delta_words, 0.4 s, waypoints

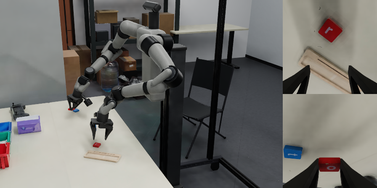R -429 776 1870, -35 93 7, -40 -8 -91, 30. L -209 762 1448, -16 98 -11, 93 18 31, 57. Base. Camera 830, 0 34 94, 100 0 0

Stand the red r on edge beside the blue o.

R right 3 up 5 near 2 tipnear 1 cw 1 close 30 L right 2 down 1 away 3 cw 1 tipright 1 open 1 B500500499
